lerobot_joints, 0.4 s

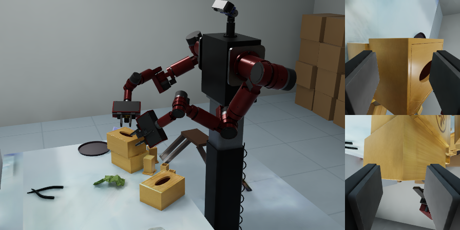R joints 152 -78 20 57 111 -37 -61, 535 -101 171, 28 86 -44, -96 29 -3, 36. L joints -105 -116 107 -101 -6 77 -49, 543 150 189, 53 -59 -61, 28 -56 78, 43. Camera 940 1743 901, -32 -88 -34, -94 34 0
{"right_j1.pos": 152.4, "right_j2.pos": -77.8, "right_j3.pos": 20.0, "right_j4.pos": 57.0, "right_j5.pos": 110.8, "right_j6.pos": -36.9, "right_j7.pos": -60.8, "right_grip.pos": 46, "left_j1.pos": -105.0, "left_j2.pos": -116.1, "left_j3.pos": 106.6, "left_j4.pos": -100.7, "left_j5.pos": -6.1, "left_j6.pos": 76.7, "left_j7.pos": -49.2, "left_grip.pos": 55}

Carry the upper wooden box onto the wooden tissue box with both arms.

{"right_j1.pos": 150.5, "right_j2.pos": -78.7, "right_j3.pos": 24.0, "right_j4.pos": 56.4, "right_j5.pos": 106.2, "right_j6.pos": -38.8, "right_j7.pos": -58.3, "right_grip.pos": 45, "left_j1.pos": -105.0, "left_j2.pos": -116.1, "left_j3.pos": 106.6, "left_j4.pos": -100.7, "left_j5.pos": -6.1, "left_j6.pos": 76.7, "left_j7.pos": -49.2, "left_grip.pos": 54}
